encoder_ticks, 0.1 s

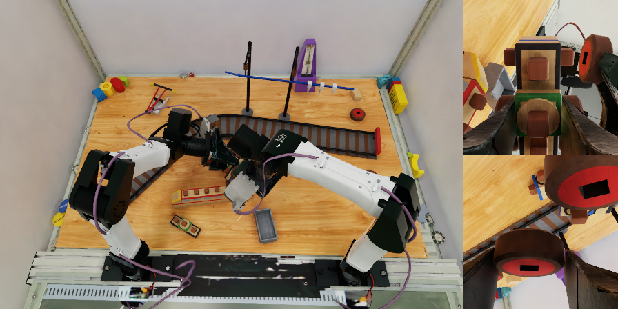R joints 56 94 86 -68 11 -85, 247 -55 178, 29 12 -95, 60 75 28, 51. L joints -20 99 53 3 62 -50, 279 33 141, 3 -95 -31, -2 -31 95, 31. Camera -178 10 953, 51 3 -86, 2 -100 -2
2688,3114,3032,1279,2170,1081,51,1817,3169,2652,2082,2750,1483,31

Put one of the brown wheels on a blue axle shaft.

2707,3100,3061,1285,2168,1058,39,1822,3194,2644,2152,2788,1436,18
